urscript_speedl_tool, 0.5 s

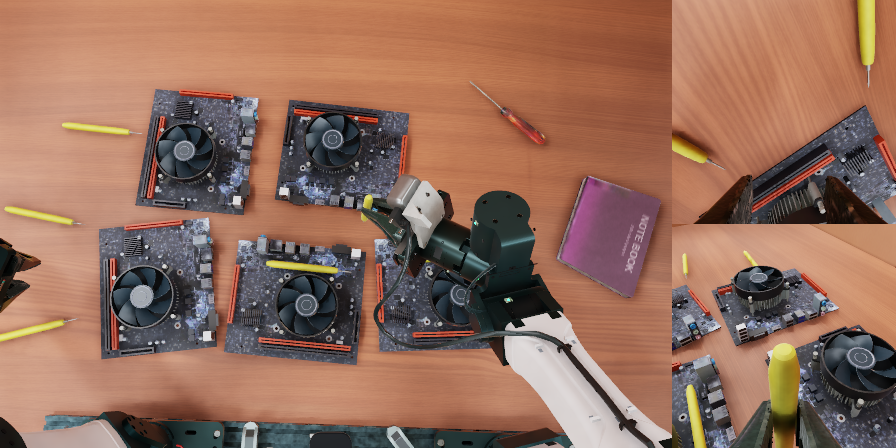R 54 707 174, -79 36 49, 54 2 84, 10. L -425 767 98, 21 96 17, 45 -25 86, 33. Camera 863, 1 98 21, 100 -1 0

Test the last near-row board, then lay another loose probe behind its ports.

speedl(in_tool([0.000, 0.000, 0.000, 0.00, 0.00, 0.00]), a=5) # right
rq_move(255) # right
speedl(in_tool([0.024, -0.084, -0.021, -0.01, 0.03, -0.69]), a=5) # left
rq_move(159) # left
